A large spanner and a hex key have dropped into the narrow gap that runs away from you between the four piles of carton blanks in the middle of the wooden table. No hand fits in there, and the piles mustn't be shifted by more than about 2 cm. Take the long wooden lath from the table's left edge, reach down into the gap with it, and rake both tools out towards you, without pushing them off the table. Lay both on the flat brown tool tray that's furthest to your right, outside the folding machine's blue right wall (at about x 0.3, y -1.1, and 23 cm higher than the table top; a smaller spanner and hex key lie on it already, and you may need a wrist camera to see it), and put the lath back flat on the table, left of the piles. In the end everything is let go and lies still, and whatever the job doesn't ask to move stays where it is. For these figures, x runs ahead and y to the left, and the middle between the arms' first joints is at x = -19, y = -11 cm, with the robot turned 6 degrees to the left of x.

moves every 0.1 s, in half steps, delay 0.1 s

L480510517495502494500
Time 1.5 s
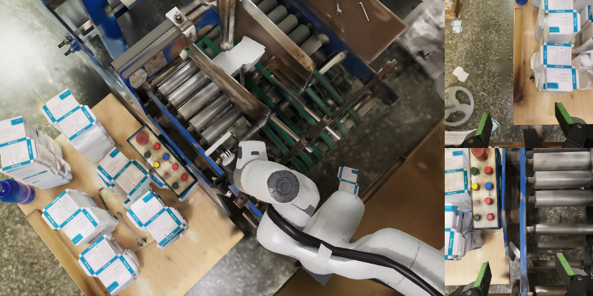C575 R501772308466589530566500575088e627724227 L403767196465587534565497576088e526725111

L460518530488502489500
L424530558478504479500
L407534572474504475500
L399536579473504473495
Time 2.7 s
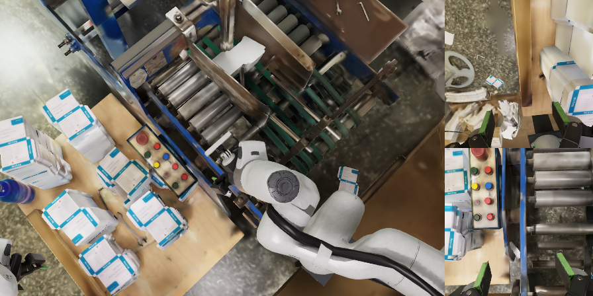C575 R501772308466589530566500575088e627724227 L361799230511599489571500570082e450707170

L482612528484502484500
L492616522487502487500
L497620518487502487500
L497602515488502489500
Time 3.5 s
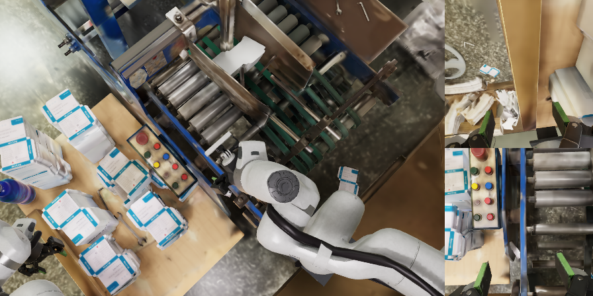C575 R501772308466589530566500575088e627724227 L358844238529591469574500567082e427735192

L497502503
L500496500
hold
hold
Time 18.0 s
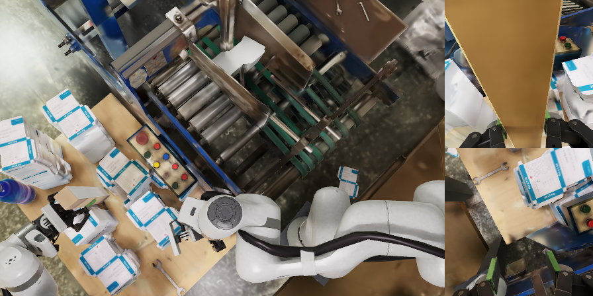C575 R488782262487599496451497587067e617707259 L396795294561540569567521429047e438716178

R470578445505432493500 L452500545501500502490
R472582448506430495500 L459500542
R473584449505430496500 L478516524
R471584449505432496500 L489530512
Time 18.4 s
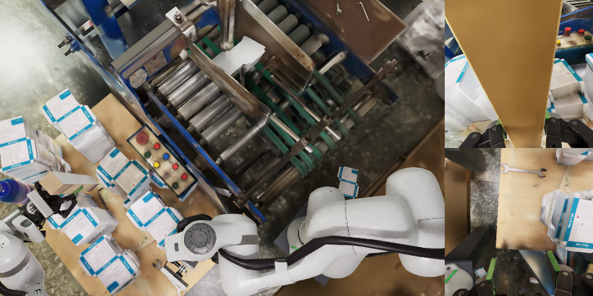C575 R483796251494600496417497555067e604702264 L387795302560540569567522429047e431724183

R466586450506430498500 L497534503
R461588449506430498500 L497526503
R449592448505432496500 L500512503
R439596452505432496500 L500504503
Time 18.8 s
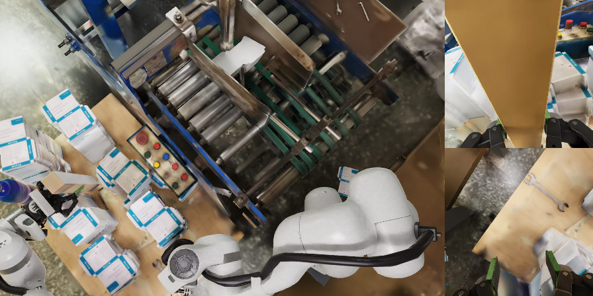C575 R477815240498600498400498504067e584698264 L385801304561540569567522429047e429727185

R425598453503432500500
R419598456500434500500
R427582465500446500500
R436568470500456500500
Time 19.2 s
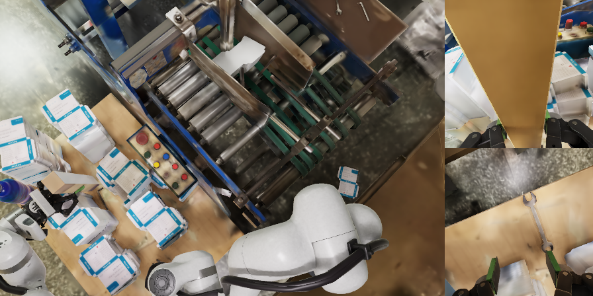C575 R461839229500600500414500449067e554703255 L385801304561540569567522429047e428728185

R455544477500468500500
R470532486500480500500
R483514496500490500500
R496502498
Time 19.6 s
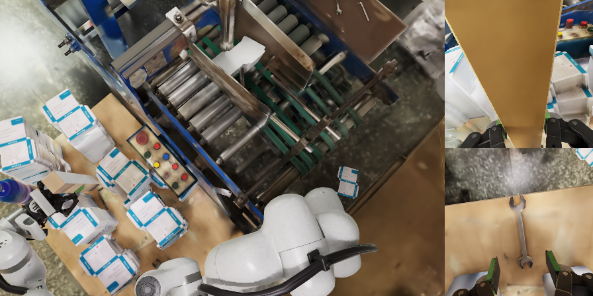C575 R453848225500600500426500432067e541709252 L386801304560540569567522429047e428728185

hold
hold
hold
hold
R497522503500500500489
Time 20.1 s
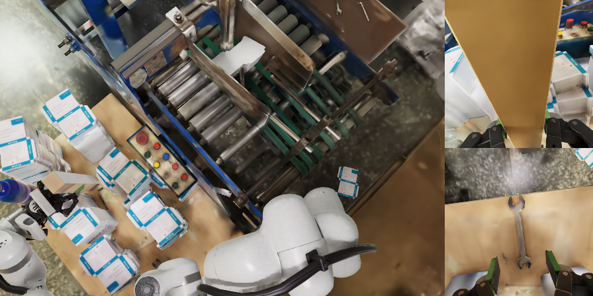C575 R453848224500600500427500432067e540709251 L385801304560540569567522429047e428728185

R494542502500500500489
R491568502500500500489
R492574499
R493558498
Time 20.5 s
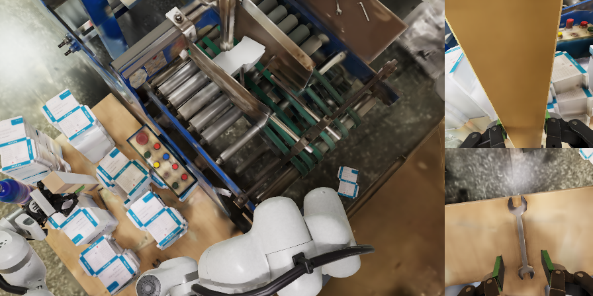C575 R452858225501600500427501432054e535713250 L385801304560540569567522429047e428728185

R494540499
R496514498
R497504500
hold
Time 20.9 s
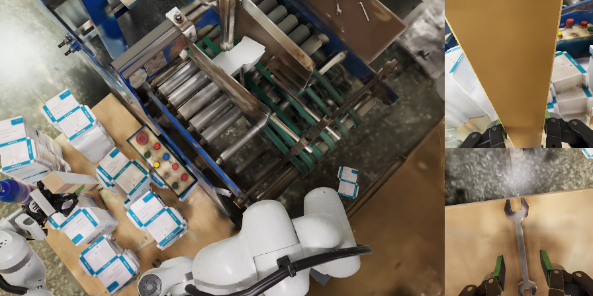C575 R452865225501600500427501431052e529717249 L385801304560540569567522429047e428728185

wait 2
R500506500
R500512500
R499518498
R497518500
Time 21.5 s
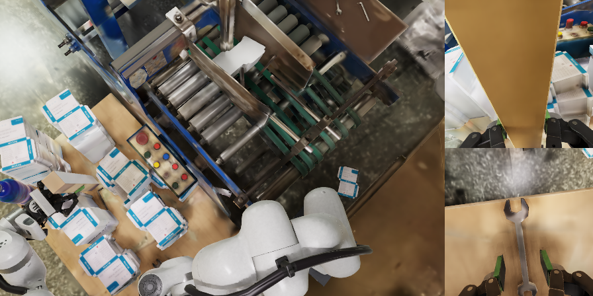C575 R452866225501600500427501432052e529717249 L385801304560540569567522429047e428728185

R497516500
R497514500
R497514500
R497516500
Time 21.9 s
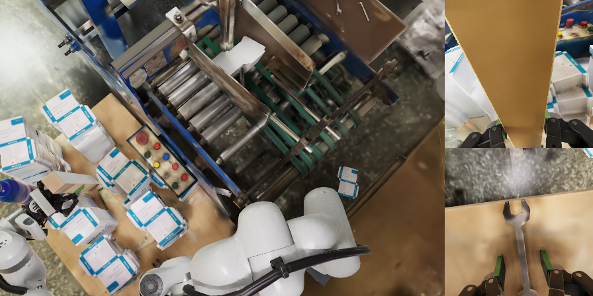C575 R452869225501600500427501432052e527719249 L385801304560540569567522429047e428728185

R500500500
hold
hold
hold
R501498502500500500460
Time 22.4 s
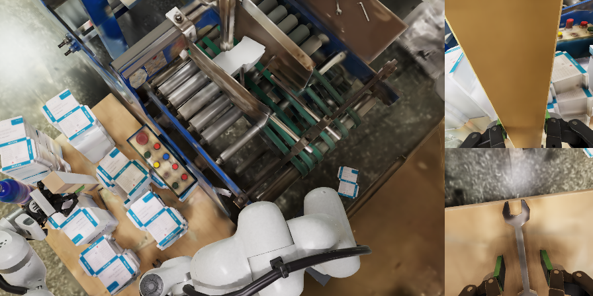C575 R452869225501600500427501432053e527719249 L385801304560540569567522429047e428728185

R501498502500500500460
R501496502500500500460
R502500499500500500461
R500500500500500500471
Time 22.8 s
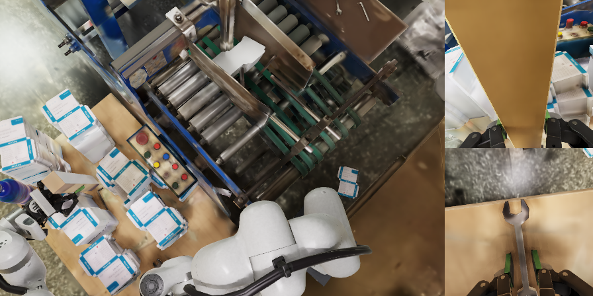C575 R452868225500600500427500432029e528718249 L385801304560540569567522429047e428728185

R500500500500500500472
R500500500500500500472
R500500500500500500472
R506470492 L504502502
R514440486 L507504502
R549400475502504499490 L508504504
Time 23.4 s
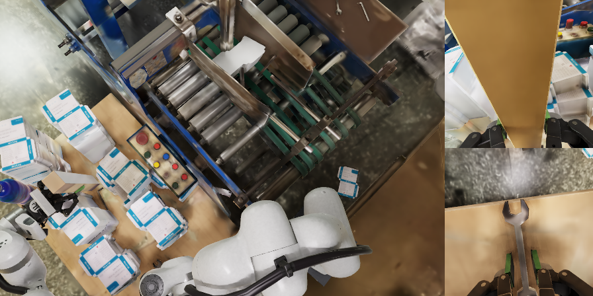C575 R453864224500600500427500432029e531716250 L386801304561540569567522429047e428728185

R578388469502510499490 L508504504
R597396513500526500490 L512502495
R595408564500540500490 L517500486
R588410593500546500490 L525498471
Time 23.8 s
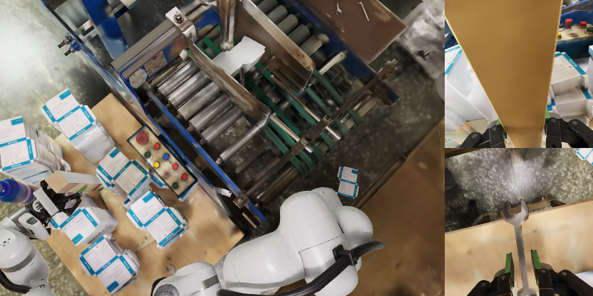C575 R468842224501600501418501443029e554703254 L388802304561540568566522428047e429727185

R585402575500548503490 L532498463
R581388557500550503490 L541500456499500498490
R577384561501554504490 L546500452
R569374555501558504490 L550500448
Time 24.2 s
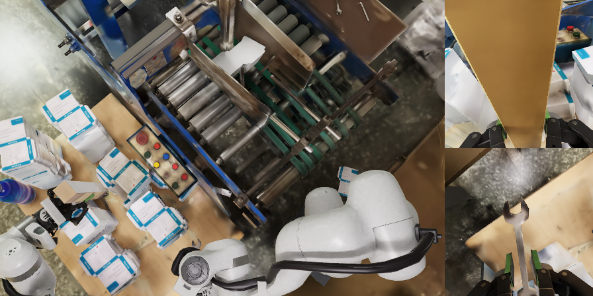C575 R485821240499600501402499479029e588699263 L395802296561540568566521428047e434720181

R565374547501558504490 L549500446
R564372543501558504490 L549500449498498501490
R564372546501558504490 L549500449
R569376552501556504490 L550500448499498498490
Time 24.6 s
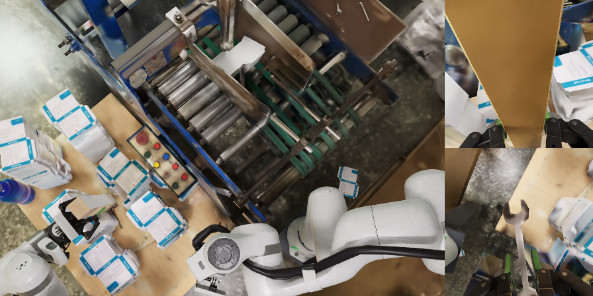C575 R499794251495600504403495524029e620709264 L405802285562541567566520428047e442712174

R572382555501552504490 L547500448
R581396566500546503490 L547500448
R587404573500540503490 L549500446
R594424585498532501490 L551500445499498498490
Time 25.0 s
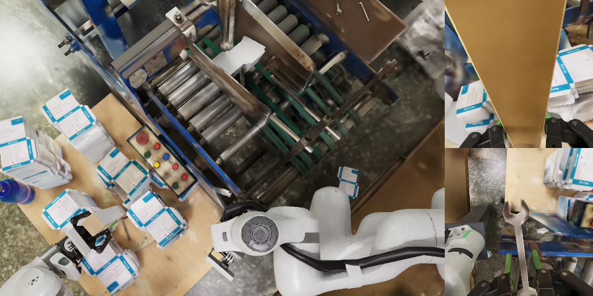C575 R513772263494600507418491556029e636721258 L414802276562541568566520428048e449707169

R597436591498524501490 L548498445
R600456599498516501490 L538498440
R603464602498510501490 L529498434
R604472601499508498490 L529498434499500498490
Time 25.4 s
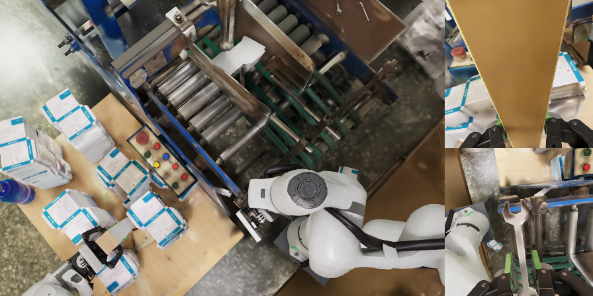C575 R537758285494599508432490573029e646734251 L424802263561541568567519428047e460702162

R601470603499506498490 L537498438
R601470603499506498490 L546498443
R604470603497508500490 L549498446
R603472605497506500490 L549498446499500498490
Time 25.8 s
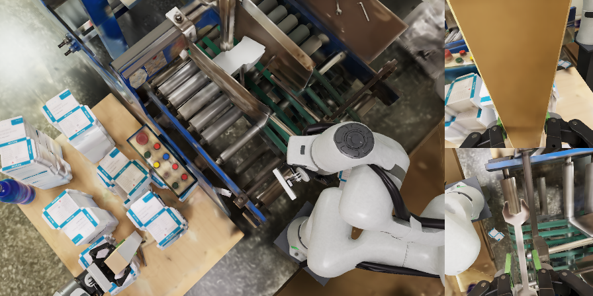C575 R556753305496600509437491577029e649740250 L430802253562541567567517428047e467699157

R599474607500506500490 L549498446
R593482612500506500490 L548498445
R590486618498506501490 L551498445
R585494624498504501490 L549498446500498497490
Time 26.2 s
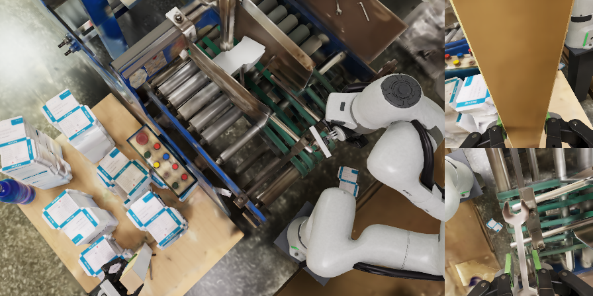C575 R581748331496599509443490582029e650741253 L441802241562541567567517427048e480698149

R579498627500502503490 L549498446
R569506630500502503490 L543498454
R566512635501502504490 L536498462
R558520639501502504490 L525496474499500498490
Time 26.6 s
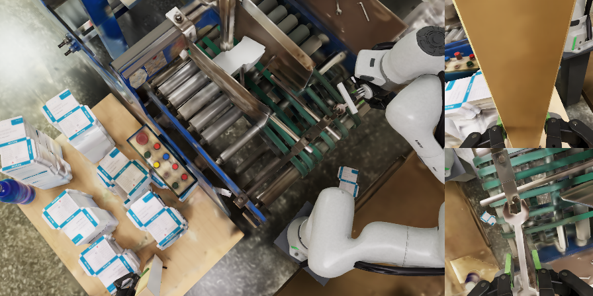C575 R598748358494599510446489584029e650738261 L451802231562541567567516428048e491699143

R554526637502502506490 L517498480
R551528640 L509498490
R549528641502500506490 L503498495
R549528641
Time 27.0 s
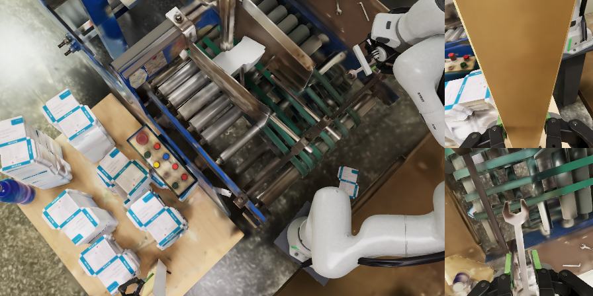C575 R609754383491599512448485584029e648737273 L453802228562541566567515428048e496700141

R551530640502500506490
R559542633503500500490
R562552628503500495490 Le494500487
R569568617503500487490 Le494500487
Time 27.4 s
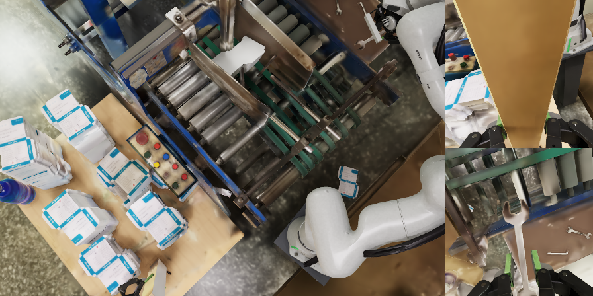C575 R623763415490598514450482585029e642738294 L453802227562541567567515428048e496700140

R569576609503498485490
R562572584503496485490
R552564566503498485490
R539542543503498487490
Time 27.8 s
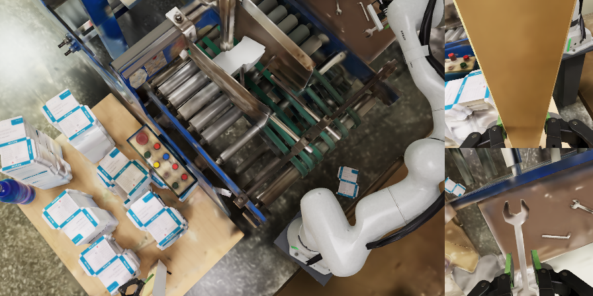C575 R636778433499599516448486584029e637743308 L453802227562541567567515428048e495700139

R524530532501498492490
R508512516
R501502507
R497496503
